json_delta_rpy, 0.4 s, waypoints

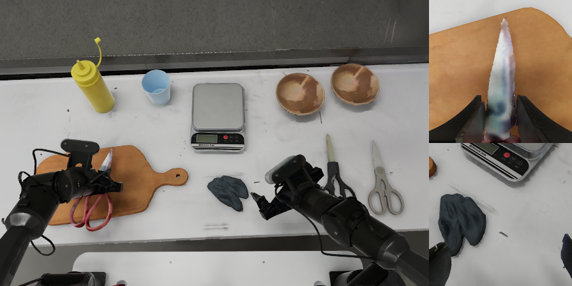R 222 -128 100, 51 41 -76, 61 -79 -2, 99. L 241 280 74, 37 -5 -93, -17 -99 -2, 27. Camera -3 -4 863, 39 1 -92, -1 -100 -1

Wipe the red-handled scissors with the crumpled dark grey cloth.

{"right": {"position": {"x": -22.1, "y": 57.5, "z": -13.1}, "rotation": {"roll": 3.3, "pitch": -6.1, "yaw": 10.4}, "grip": 1.00}, "left": {"position": {"x": 3.6, "y": -38.5, "z": 31.3}, "rotation": {"roll": -1.8, "pitch": -2.8, "yaw": -16.4}, "grip": 0.00}}
